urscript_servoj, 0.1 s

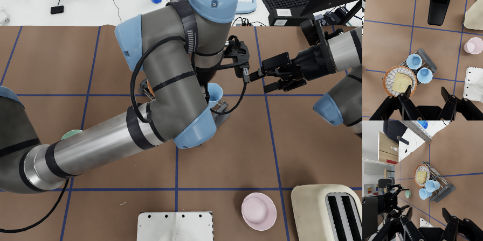R joints 59 -72 102 -30 146 89, 472 -238 305, 1 71 -71, -1 -71 -71, 87. L joints -35 -160 -86 -67 -113 19, 466 -71 270, 0 0 -100, -100 -8 0, 88. Camera 188 -17 791, 35 -1 -94, -1 -100 1
servoj([1.0231, -1.2647, 1.7812, -0.5302, 2.5535, 1.5470]) # right
rq_move(2) # right
servoj([-0.6043, -2.7859, -1.4935, -1.1628, -1.9733, 0.3351]) # left
rq_move(0) # left

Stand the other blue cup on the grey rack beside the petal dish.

halt
